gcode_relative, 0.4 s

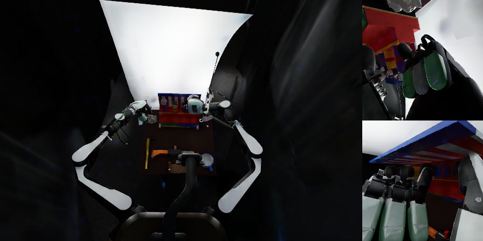R 626 -106 193, 38 5 -92, 9 -100 -1, 42, tips 45 105 70, 47 39 75, 21 76 6, 35 74 -11, 48 72 -25. L 563 174 119, -8 -82 -57, 100 -7 -4, 38, tips 31 -102 74, 31 -38 76, 20 -73 13, 36 -71 1, 49 -73 -16. Camera -101 -20 1123, 54 0 -84, 0 -100 1

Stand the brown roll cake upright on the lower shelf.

T1 G91 G1 X0.0 Y0.0 Z0.0 A0.0 B0.0 C0.0 S49.5
T2 G91 G1 X21.3 Y3.4 Z-19.7 A-3.2 B4.7 C14.4 S43.5
